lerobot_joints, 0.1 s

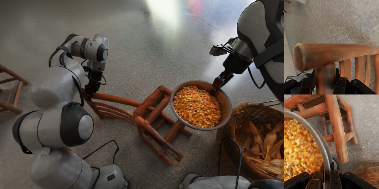R joints 10 -15 -19 -101 11 68 -44, 374 -257 508, -29 29 -91, 57 -71 -41, 11. L joints 27 17 -28 -94 25 67 -80, 442 372 336, -65 29 -70, 71 -11 -70, 38. Camera 57 8 1003, 52 7 -85, 4 -100 -6
{"right_j1.pos": 10.2, "right_j2.pos": -15.1, "right_j3.pos": -18.5, "right_j4.pos": -101.4, "right_j5.pos": 10.9, "right_j6.pos": 67.7, "right_j7.pos": -44.2, "right_grip.pos": 13, "left_j1.pos": 26.7, "left_j2.pos": 17.3, "left_j3.pos": -27.6, "left_j4.pos": -93.9, "left_j5.pos": 25.0, "left_j6.pos": 66.9, "left_j7.pos": -79.9, "left_grip.pos": 42}

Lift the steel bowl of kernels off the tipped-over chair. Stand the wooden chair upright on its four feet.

{"right_j1.pos": 10.0, "right_j2.pos": -12.8, "right_j3.pos": -20.2, "right_j4.pos": -93.5, "right_j5.pos": 13.3, "right_j6.pos": 62.7, "right_j7.pos": -45.7, "right_grip.pos": 0, "left_j1.pos": 26.7, "left_j2.pos": 17.8, "left_j3.pos": -27.5, "left_j4.pos": -94.5, "left_j5.pos": 24.8, "left_j6.pos": 66.7, "left_j7.pos": -80.0, "left_grip.pos": 0}
